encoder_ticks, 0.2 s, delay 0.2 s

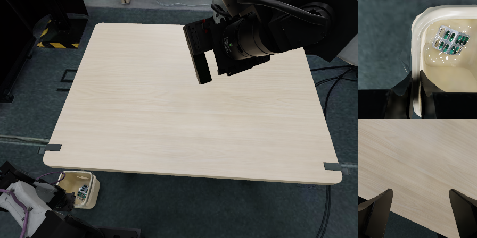R joints 51 114 117 -53 16 18, 344 51 227, 61 30 -73, 45 -89 0, 87. L joints 66 204 109 22 -10 -23, 127 627 -482, -3 34 -94, 100 1 -3, 8. Camera 26 105 561, 49 5 -87, 7 -100 -2
2628,3344,3379,1446,2234,2251,87,2797,4372,3294,2299,1937,1782,8

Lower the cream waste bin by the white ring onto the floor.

2628,3344,3379,1446,2234,2251,87,2799,4395,3325,2287,1954,1785,0
